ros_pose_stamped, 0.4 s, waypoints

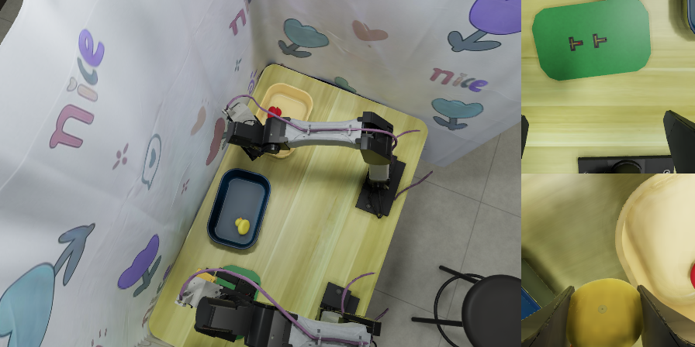R 399 -164 114, 41 -23 -88, -45 -89 2, 39. L 282 274 313, 49 1 -87, -1 -100 -1, 87. Camera 234 183 1348, 9 -22 -97, -93 -38 0
right_pose: {position: {x: 0.3994, y: -0.1643, z: 0.1141}, orientation: {x: 0.945, y: -0.220, z: 0.234, w: 0.065}}
right_gripper: {position: 0.0394}
left_pose: {position: {x: 0.2815, y: 0.2738, z: 0.3130}, orientation: {x: -0.967, y: 0.004, z: -0.256, w: 0.005}}
left_gripper: {position: 0.0870}

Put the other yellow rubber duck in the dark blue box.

right_pose: {position: {x: 0.4095, y: -0.0456, z: 0.1122}, orientation: {x: 0.931, y: -0.251, z: 0.255, w: 0.073}}
right_gripper: {position: 0.0284}
left_pose: {position: {x: 0.2815, y: 0.2737, z: 0.3131}, orientation: {x: -0.967, y: 0.004, z: -0.256, w: 0.005}}
